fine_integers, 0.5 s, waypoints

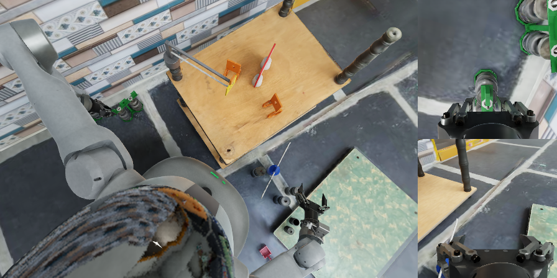R 427 -328 240, 79 23 -57, 26 -97 -2, 97. L 90 628 158, 26 -1 -97, 4 100 0, 39. Camera 128 8 1257, 16 14 -98, 67 -75 0
42749,-32780,23972,-26418,-3359,-13822,9660,9013,62775,15771,593,28780,-128,3893

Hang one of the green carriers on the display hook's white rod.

42749,-32780,23972,-26418,-3359,-13822,9660,9315,62947,14460,585,28790,-88,3543
